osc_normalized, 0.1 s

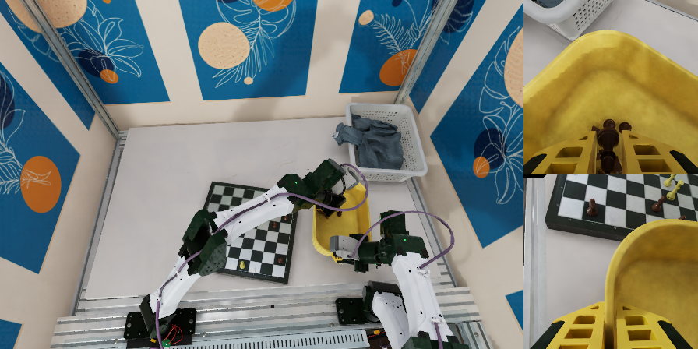R 142 -209 103, 26 70 -67, 96 -15 22, 5. L 295 -232 157, 31 -60 -73, -88 -47 1, 13. Camera -138 4 954, 55 -1 -83, -5 -100 -2

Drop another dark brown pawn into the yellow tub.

[0.000, 0.000, 0.000, 0.000, 0.000, 0.000, 1.00, -0.003, 0.002, -0.011, 0.005, 0.003, 0.000, 1.00]
